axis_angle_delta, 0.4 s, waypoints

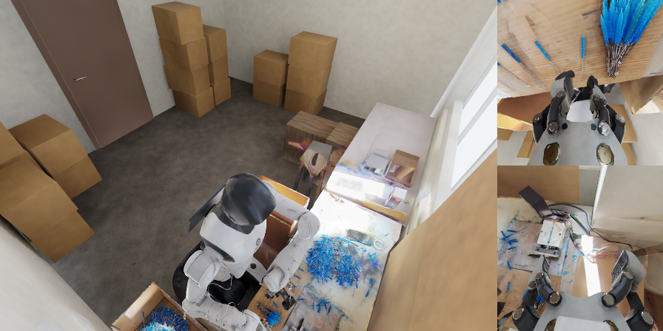R 463 -249 195, 82 12 -57, 14 -99 0, 120. L 257 -26 63, 0 0 -100, -23 -97 0, 22. Camera 426 -495 1540, -41 59 -69, 82 58 0

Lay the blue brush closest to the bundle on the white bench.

left position: -0.8 0.0 -5.3; rotation: 0.06 -0.09 -0.99 1.0; gripper: 2.2
